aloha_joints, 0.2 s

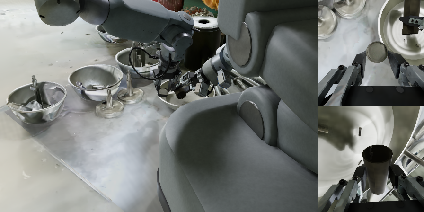R joints -31 64 -61 70 -79 -8 -9, 425 50 41, 50 55 -67, -11 80 59, 36. L joints 34 -45 56 -107 -94 5 -62, 334 137 111, 41 0 -91, 0 -100 0, 38. Camera -673 483 730, 80 -26 -54, -31 -95 0
[0.599, -0.779, 0.982, -1.861, -1.642, 0.088, -1.075, 0.38, -0.547, 1.121, -1.068, 1.220, -1.384, -0.137, -0.162, 0.36]

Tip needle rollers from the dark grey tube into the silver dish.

[0.599, -0.779, 0.982, -1.861, -1.642, 0.088, -1.075, 0.32, -0.556, 1.108, -1.074, 1.243, -1.390, -0.146, -0.172, 0.24]
